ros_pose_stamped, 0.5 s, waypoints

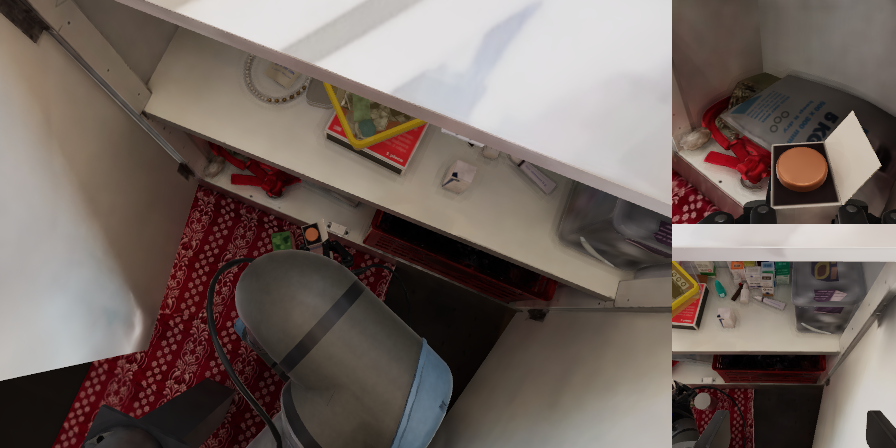R 374 -281 960, 52 1 -85, 1 -100 0, 88. L 486 108 378, 70 53 -47, 61 -79 1, 29. Camera 385 14 1253, 16 7 -98, 39 -92 0
right_pose: {position: {x: 0.3741, y: -0.2813, z: 0.9602}, orientation: {x: -0.962, y: -0.006, z: -0.272, w: 0.002}}
right_gripper: {position: 0.0876}
left_pose: {position: {x: 0.4860, y: 0.1083, z: 0.3776}, orientation: {x: -0.812, y: -0.277, z: -0.489, w: 0.162}}
left_gripper: {position: 0.0289}

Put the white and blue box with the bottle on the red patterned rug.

left_pose: {position: {x: 0.4751, y: -0.0214, z: 0.2019}, orientation: {x: -0.853, y: -0.093, z: -0.511, w: 0.056}}
left_gripper: {position: 0.0000}
